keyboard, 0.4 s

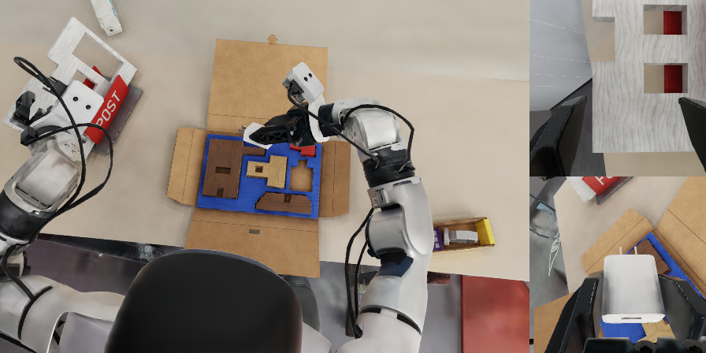R -5 577 254, -87 49 6, 39 61 69, 40. L -351 554 283, -44 52 73, 55 80 -24, 66. Camera 684, 0 96 29, 100 0 0

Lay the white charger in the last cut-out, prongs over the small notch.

R> x10 L> f1
